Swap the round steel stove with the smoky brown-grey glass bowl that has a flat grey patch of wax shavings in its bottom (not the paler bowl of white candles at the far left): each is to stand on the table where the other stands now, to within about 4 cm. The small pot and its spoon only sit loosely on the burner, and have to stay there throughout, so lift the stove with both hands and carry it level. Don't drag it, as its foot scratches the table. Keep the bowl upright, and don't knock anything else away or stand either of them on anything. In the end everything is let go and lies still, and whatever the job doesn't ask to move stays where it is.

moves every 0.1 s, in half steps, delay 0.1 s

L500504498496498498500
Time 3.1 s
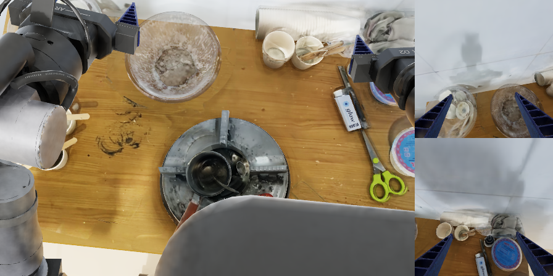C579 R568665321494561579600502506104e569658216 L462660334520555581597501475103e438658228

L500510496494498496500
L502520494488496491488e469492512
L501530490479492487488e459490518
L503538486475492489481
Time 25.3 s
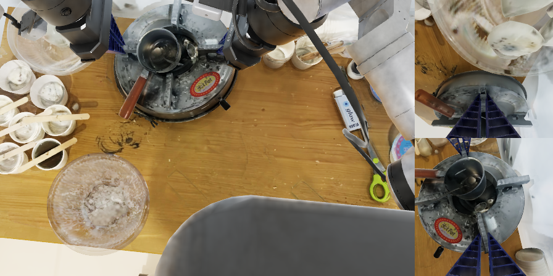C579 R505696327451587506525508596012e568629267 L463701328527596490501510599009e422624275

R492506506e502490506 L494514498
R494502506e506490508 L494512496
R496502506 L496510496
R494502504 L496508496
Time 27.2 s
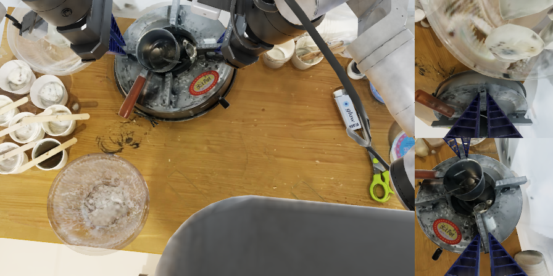C579 R504697328450587507526507596020e569628268 L464702329527596489501511599018e423624275

L490508497
L490508499
L490508499
L490506497
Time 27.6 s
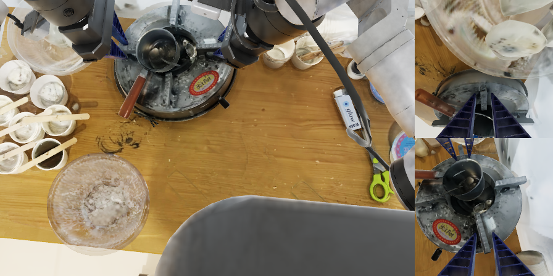C579 R504698328450586507526508596027e569628268 L464702328527596489502511599026e424624275

R498494500 L490498497
R500488500 L488490497
R500470500500498500506 L484476493502502502508
R502456502502500498506 L483462487504504502508
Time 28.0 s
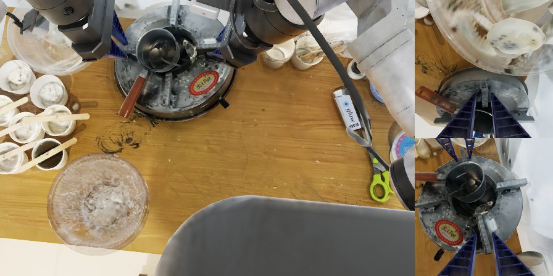C579 R503696328450586506526508596028e569628268 L464700328527596489503511599028e422623275

R500438504502500500509 L476456469508512502508
R500428502502498500506 L474454455512518501500
R502432504502500500506 L469462443514522501500
R500444502 L469470440516524501500
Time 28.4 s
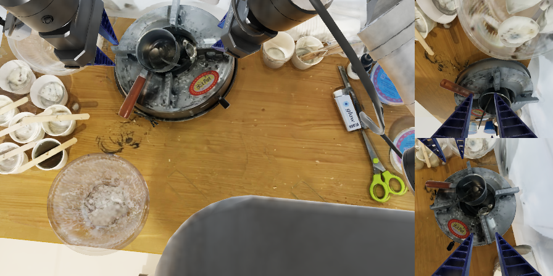C579 R503684328450586507526508596038e571625270 L461690321527596493512504599037e411621269

R502462502 L474482455512518501500
R502472502 L474486453514518501500
R502478502 L469486443518522501500
R502484502 L474492453512518501500
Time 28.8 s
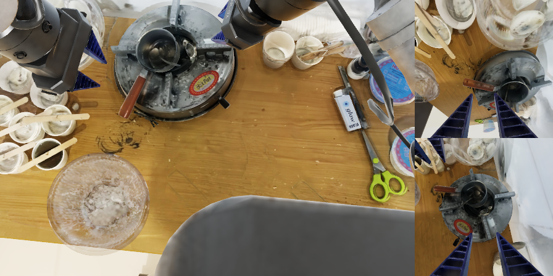C579 R503676328450586507525507596040e572622271 L456684309527596501530491595037e398618257

R502492502 L476498455512518501506
L469500445518524501506
L472504455510516501500
L474504453510516501500
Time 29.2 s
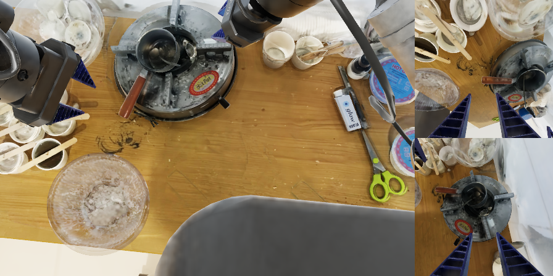C579 R503675328450586507525507596040e572621271 L453683300529596505541483589042e390614246

L469504445518524501500
L474508455512516503500
L472506455510516501500e481478441
L467504446516524501500e480466421
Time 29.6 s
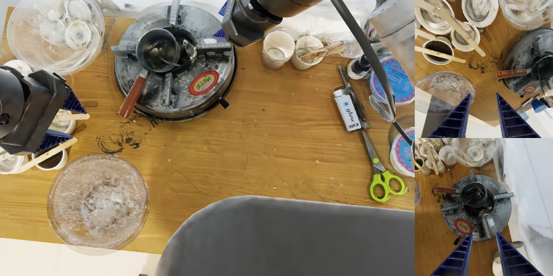C579 R504675328450586507526507596040e572621272 L450683291531594510553474580042e385608235

L472506455510514503500
L474506455512514501500
L467506446518524501500
L470510453510516503500
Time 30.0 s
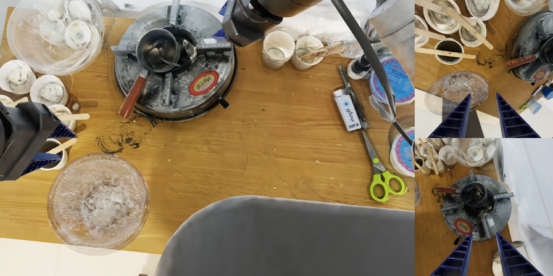C579 R504675328450586507526507596040e572621272 L445683279535592517566463565042e382602219

L474516457510514501500
L469522447516522501500
L472522453510514501500
L474526457510512501500e521506431
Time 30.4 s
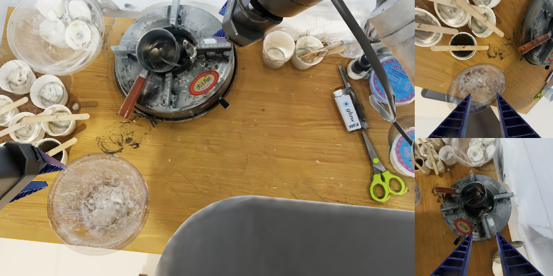C579 R504675328450586507526507596040e572621272 L442685271538591520573458554042e384600205

L474532455514518501500e524508429
L473534451510514501500
L479522473504506502500
L481518477502506502500
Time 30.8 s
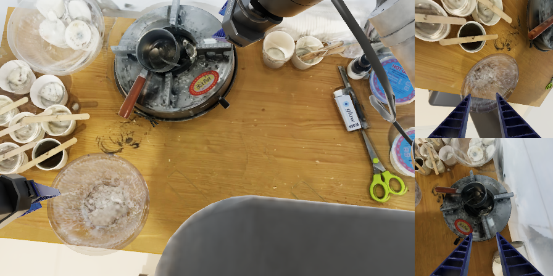C579 R504675328450586507526507596040e572621272 L439690263541588523578453542042e388601193

L481520477506508502500
L481522475504506502500
L485520477502506502500
L485518481
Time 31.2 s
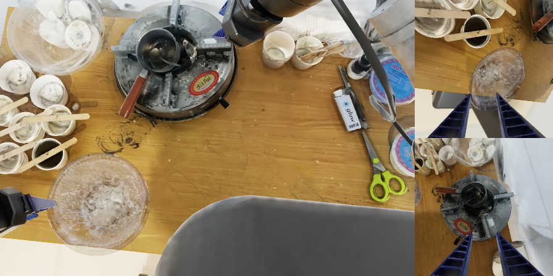C579 R504675328450586507526507596040e572621272 L437692259543587525580451535042e390600189

L485516483500502502500
L487514485502504502500
L487512485
L487512483500502502500
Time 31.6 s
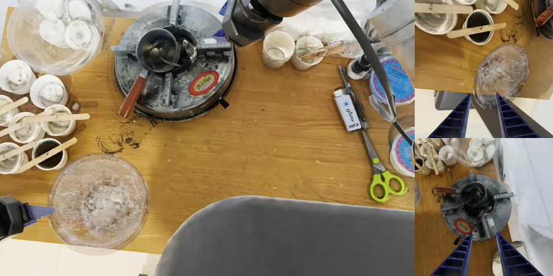C579 R504675328450586507526507596040e572621272 L436694257544586525581450531042e391600187

L487514485502504502500
L489512489
L492508490
L492506492
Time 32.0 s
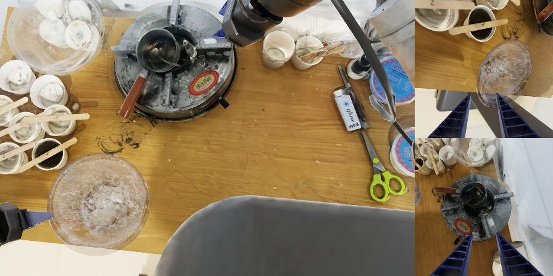C579 R504675328450586507526507596040e572621272 L435695256544586526581449529042e392600185

L492506494
L492506496
L492506496
L492506496
L492506494
L492506494
L494506496
L494506496
L494504496
L496504496
L496504496
L496504496
L496504496
L496504496
L496502496
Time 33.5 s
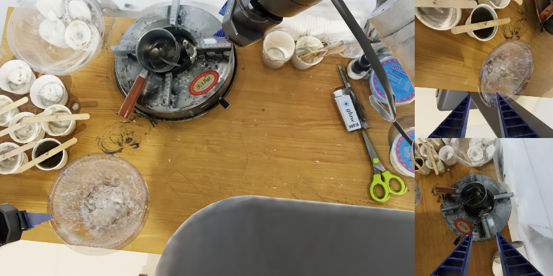C579 R504675328450586507526507596040e572621272 L435696255544586526582450529042e392600185

L496502498
hold
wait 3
L504510502
L508520506
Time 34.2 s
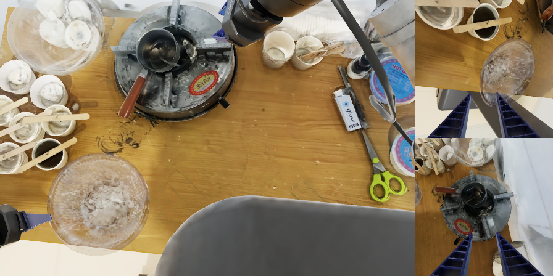C579 R504675328450586507526507596040e572621272 L434696255543587525582450529042e392601185

L516534509
L521542513
L525542511500500500490
L523540511500500500490
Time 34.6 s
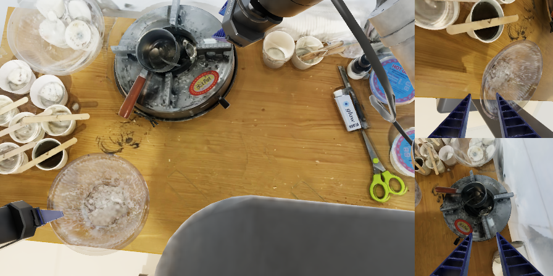C579 R504675328450586507526507596040e572621272 L437703257543587525582451529041e392607188

L518528509500500498490
L510520507500500498494
L504510504500500500469
L502504502500500500471
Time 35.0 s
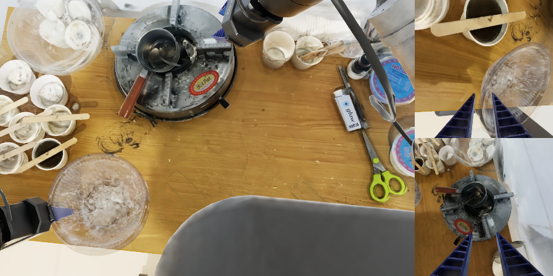C579 R504675328450586507526507596040e572621272 L440709258543587525582451529022e392612190

L502500500500498500485
hold
hold
hold
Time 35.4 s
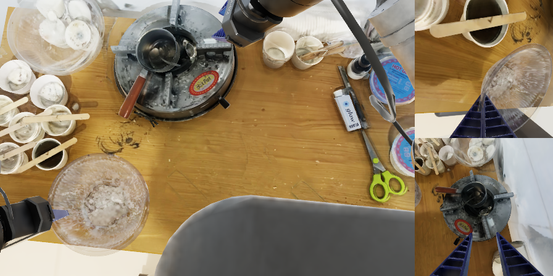C579 R504675328450586507526507596040e572621272 L441709259543587525582451529002e392613190

L500486498
L500470500
L500462502
L500462502
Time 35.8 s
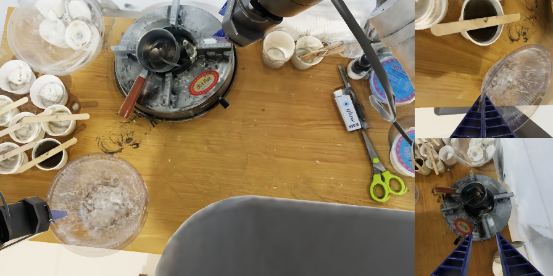C579 R504675328450586507526507596040e572621272 L441705258543587525582451530002e392611189

L500478500
L500492500
hold
hold
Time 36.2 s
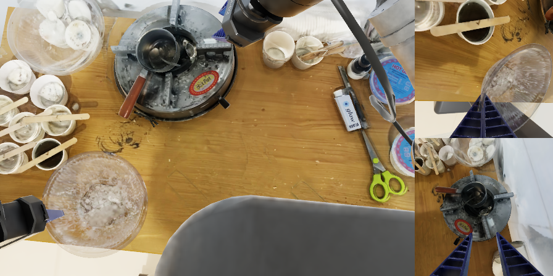C579 R504675328450586507526507596040e572621272 L441702258543587525582451530002e391608189

hold
L508498504500502500499
L518500505
L541500512500508500499
L559500515500510500499
L571496520502510498499
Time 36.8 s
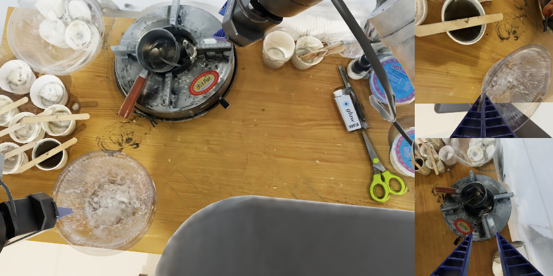C579 R504675328450586507526507596040e572621272 L446702260543587524583452528002e391611192

L575496518502512498499
L565498517502510498499
L565498517500510498499
L569500519500510498499
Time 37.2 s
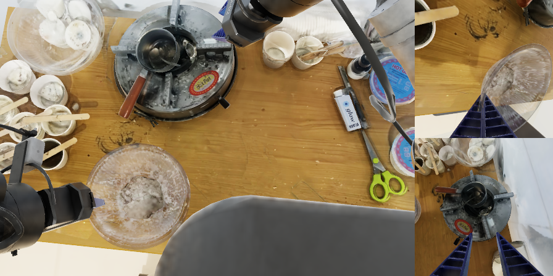C579 R504675328450586507526507596040e572621272 L459702263545587521585451522002e393621199

L565498519502510498499e526558535
L565500517502510498499
L571504518500510498499
L565504517500510500499
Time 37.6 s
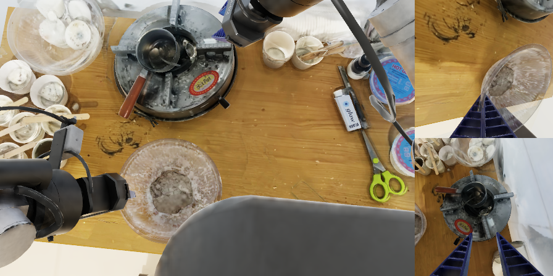C579 R504675328450586507526507596040e572621272 L472702266546587518586451516002e398633206

L561506515502508500499
L559508515500508498499
L553510511500508498499
L533506510
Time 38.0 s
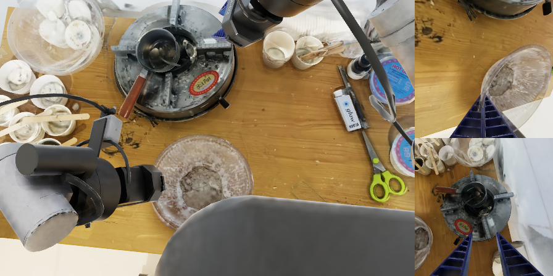C579 R504675328450586507526507596040e572621272 L484704270548587515586451511002e404642215

L526508505500504500499
L524512507
L522510505500504500499
L518508503
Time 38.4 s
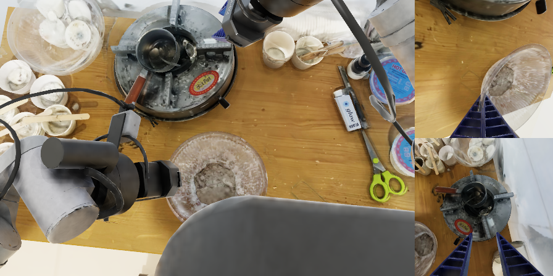C579 R504675328450586507526507596040e572621272 L489705271548587514587451509002e408645219

L516508503
L510504501
L506506502
L508510502500502500499
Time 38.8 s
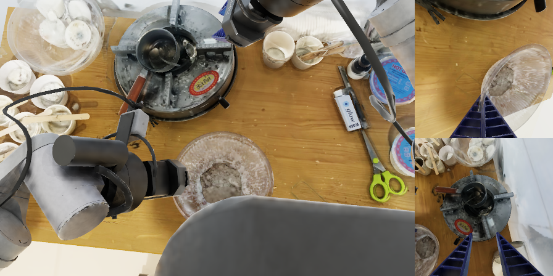C579 R504675328450586507526507596040e572621272 L491707271548587514587451508002e410647220

L510512501
L506508502
L504506502
L502504502
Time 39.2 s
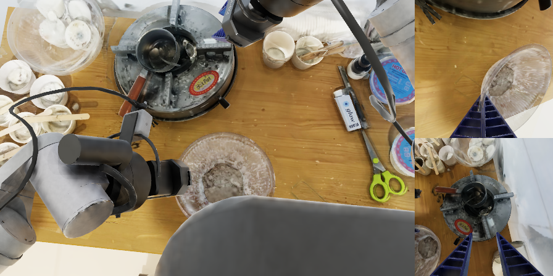C579 R504675328450586507526507596040e572621272 L492708272548587513587451508002e411648220

L502502500
L502502500
hold
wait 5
L502500500500500500529
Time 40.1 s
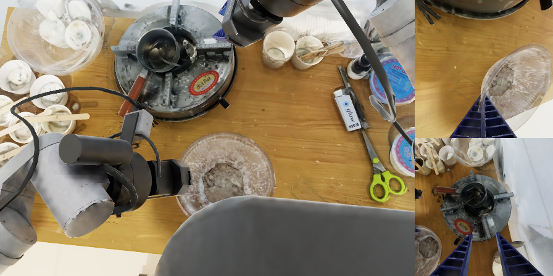C579 R504675328450586507526507596041e572621272 L493709272548587513587451507002e411648220

L502500500500500500529
L500500500498500500520
hold
hold
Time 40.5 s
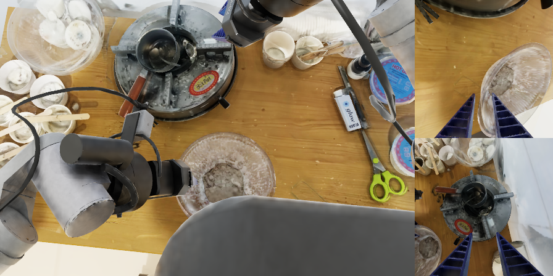C579 R504675328450586507526507596041e572621272 L493709272548587513587451508029e411648221

hold
hold
L494490500
L490480499
L480462501502500500509
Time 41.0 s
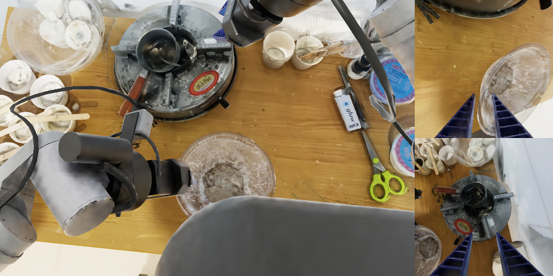C579 R504675328450586507526507596041e572621272 L492707272548587513587451508029e410647221

L472448503502500500509
L469434522502500500508
L472428535
L479432551
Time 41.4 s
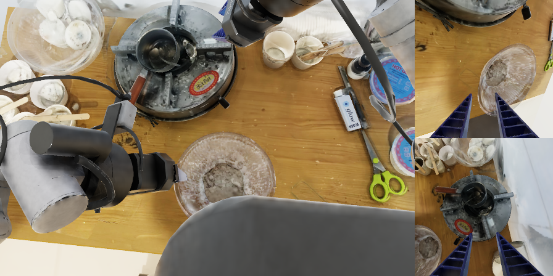C579 R504675328450586507526507596041e572621272 L487697273549587512586450508040e406644224

L485442555
L490460543
L492476530
L495490512
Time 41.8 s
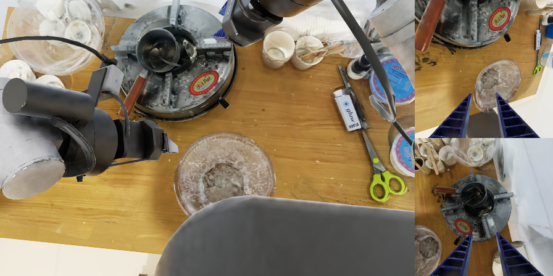C579 R504675328450586507526507596041e572621272 L485686282549586513586450507041e404641233

L496496506
hold
hold
hold
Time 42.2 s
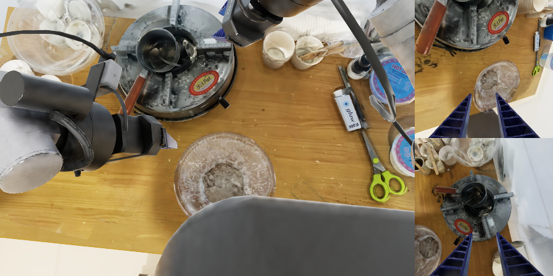C579 R504675328450586507526507596041e572621272 L484685283549586513586450507041e404641234

hold
hold
hold
hold
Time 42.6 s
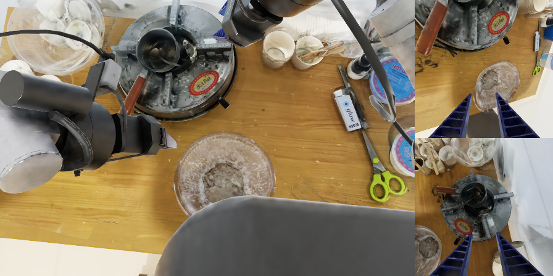C579 R504675328450586507526507596041e572621272 L484685283548586513587450507041e404640234

hold
hold
hold
hold
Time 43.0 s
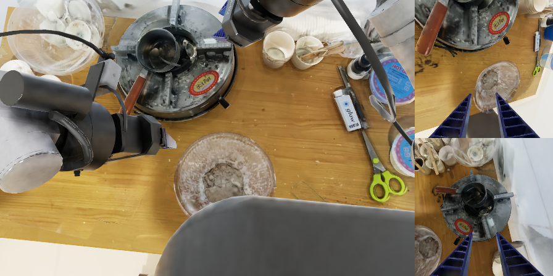C579 R504675328450586507526507596041e572621272 L484685283548587513587450507041e404640234

hold
hold
hold
hold
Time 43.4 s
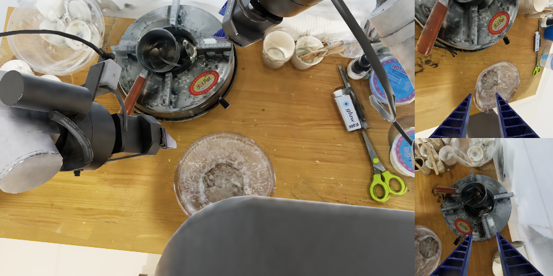C579 R504675328450586507526507596041e572621272 L484685283548587513587450507041e404640234

done
